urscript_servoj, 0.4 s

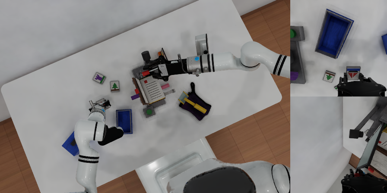R joints 44 71 -146 -80 -1 -27 206, 433 -19 284, 38 87 -33, -72 6 -69, 21. L joints -37 -102 112 73 -35 -70 146, 434 203 60, 34 -5 -94, 2 100 -5, 39. Camera 275 76 1087, 10 -6 -99, -44 -90 1
servoj([0.7607, 1.2383, -2.5420, -1.4041, -0.0248, -0.4775, 3.5914]) # right
rq_move(171) # right
servoj([-0.6405, -1.7773, 1.9547, 1.2737, -0.6082, -1.2139, 2.5523]) # left
rq_move(95) # left

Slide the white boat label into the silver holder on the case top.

servoj([0.9287, 1.2047, -2.6359, -1.2794, 0.0114, -0.5156, 3.7616]) # right
rq_move(172) # right
servoj([-0.4633, -1.7001, 1.9531, 1.6653, -0.5888, -1.4180, 2.4005]) # left
rq_move(138) # left
